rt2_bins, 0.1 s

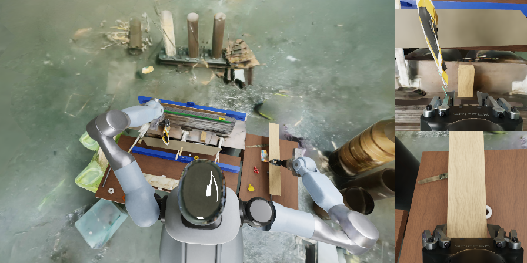R 356 -460 526, 37 15 -92, -6 -98 -19, 72. L 561 257 598, 21 -5 -98, 17 99 -1, 40. Camera -101 0 1794, 46 3 -88, 4 -100 -2

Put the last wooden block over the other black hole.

0 137 146 137 135 123 132 178 124 119 137 119 126 129 180
